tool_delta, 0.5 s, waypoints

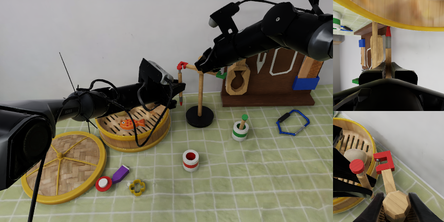R 69 338 513, -56 65 52, 68 0 74, 19. L 9 407 514, 82 25 52, -54 1 84, 9. Camera 539, -5 70 71, 100 7 0

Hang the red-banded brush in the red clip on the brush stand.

R500500500500500500486 L498510507499501500491
